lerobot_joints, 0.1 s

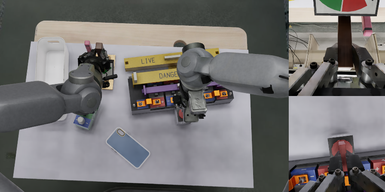R joints -128 -68 74 102 2 30 -49, 368 -79 102, -14 -2 -99, -16 99 0, 9. L joints 126 43 -72 -121 49 5 48, 535 198 182, 69 -2 -73, 3 100 -1, 20. Camera 108 43 1230, 26 1 -97, 4 -100 0
{"right_j1.pos": -127.7, "right_j2.pos": -68.3, "right_j3.pos": 74.5, "right_j4.pos": 102.1, "right_j5.pos": 2.2, "right_j6.pos": 29.8, "right_j7.pos": -49.1, "right_grip.pos": 10, "left_j1.pos": 125.9, "left_j2.pos": 42.6, "left_j3.pos": -72.0, "left_j4.pos": -121.2, "left_j5.pos": 49.4, "left_j6.pos": 5.0, "left_j7.pos": 48.0, "left_grip.pos": 23}

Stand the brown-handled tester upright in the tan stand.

{"right_j1.pos": -127.7, "right_j2.pos": -68.3, "right_j3.pos": 74.5, "right_j4.pos": 102.1, "right_j5.pos": 2.2, "right_j6.pos": 29.8, "right_j7.pos": -49.1, "right_grip.pos": 0, "left_j1.pos": 127.9, "left_j2.pos": 43.8, "left_j3.pos": -71.6, "left_j4.pos": -120.1, "left_j5.pos": 50.5, "left_j6.pos": 6.5, "left_j7.pos": 48.0, "left_grip.pos": 0}
